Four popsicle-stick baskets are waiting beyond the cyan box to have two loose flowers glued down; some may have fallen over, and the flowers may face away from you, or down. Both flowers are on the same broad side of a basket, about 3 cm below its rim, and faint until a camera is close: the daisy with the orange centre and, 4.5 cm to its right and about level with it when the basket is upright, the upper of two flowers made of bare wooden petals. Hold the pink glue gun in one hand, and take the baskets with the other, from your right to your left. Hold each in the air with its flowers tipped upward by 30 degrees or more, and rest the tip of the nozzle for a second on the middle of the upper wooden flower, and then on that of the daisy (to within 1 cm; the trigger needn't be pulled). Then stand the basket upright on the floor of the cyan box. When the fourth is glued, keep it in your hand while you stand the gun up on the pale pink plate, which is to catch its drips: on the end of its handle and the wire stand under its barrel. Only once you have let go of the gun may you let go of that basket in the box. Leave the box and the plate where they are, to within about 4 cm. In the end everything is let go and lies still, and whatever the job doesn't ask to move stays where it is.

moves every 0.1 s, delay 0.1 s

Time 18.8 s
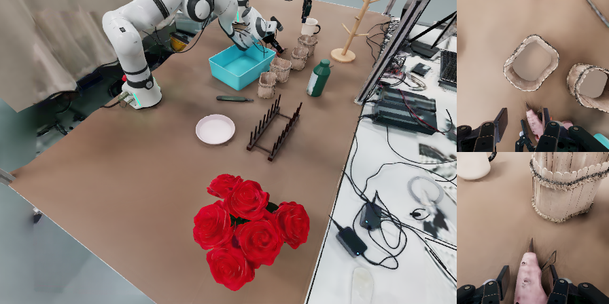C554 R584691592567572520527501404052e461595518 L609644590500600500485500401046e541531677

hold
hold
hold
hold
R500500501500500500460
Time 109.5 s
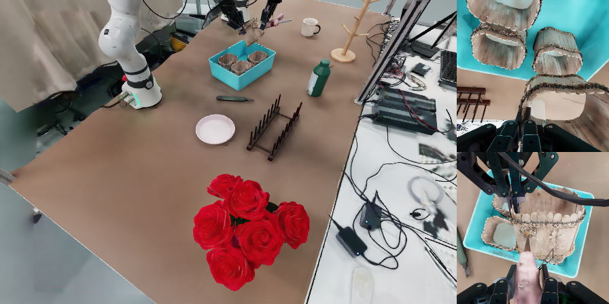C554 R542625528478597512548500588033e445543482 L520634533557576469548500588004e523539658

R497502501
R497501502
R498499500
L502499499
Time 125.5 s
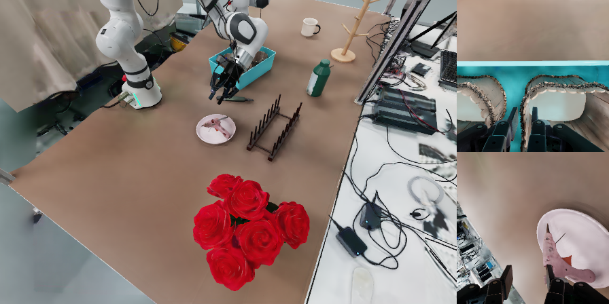C554 R483658433444563446571570506045e433535472 L514674552500600503571498570020e541547651

L501459501
L501453501
L500454501
L499469501
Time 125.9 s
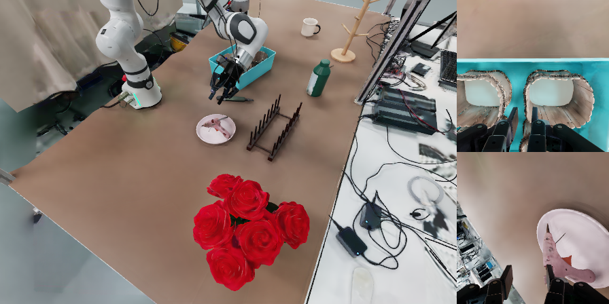C554 R483658433444563446571570506045e433535472 L515657552500600503571498570020e539541657

L500480500
L500494500
hold
hold
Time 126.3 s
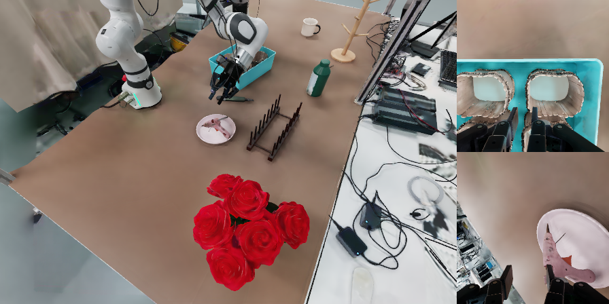C554 R483658433444563446571570506045e433535472 L514649552500600503571498570020e538539660

hold
hold
hold
hold
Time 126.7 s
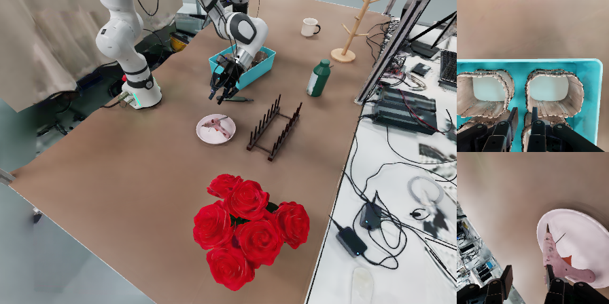C554 R483658433444563446571570506045e433535472 L514650552500600503571498570020e538539660

hold
hold
hold
hold
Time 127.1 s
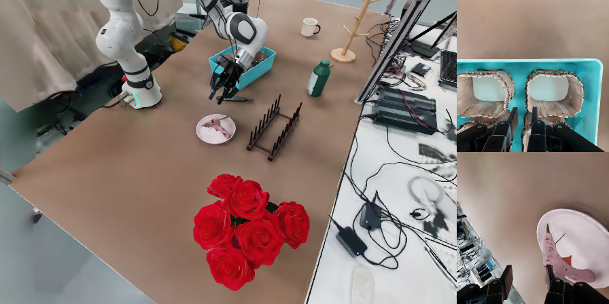C554 R483658433444563446571570506045e433535472 L514650552500600503571498570020e538539660

hold
hold
hold
hold
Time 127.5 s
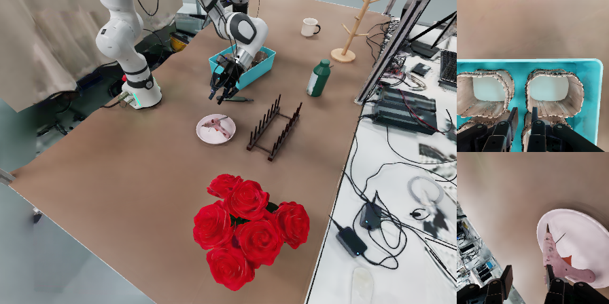C554 R483658433444563446571570506045e433535472 L514650552500600503571498570020e538539660

done
